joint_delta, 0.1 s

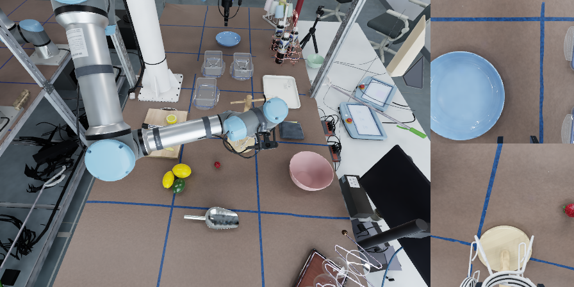R joints 77 -81 95 -82 156 103, 539 -535 232, -8 40 -91, -98 -20 -1, 59. L joints -54 -88 -123 -91 -125 -47, 400 472 203, 0 0 -100, -1 -100 0, 31. Camera 396 -1134 1002, -2 57 -82, 100 5 1

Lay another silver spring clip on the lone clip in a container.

R528411556599527400484 L500500500500500500501
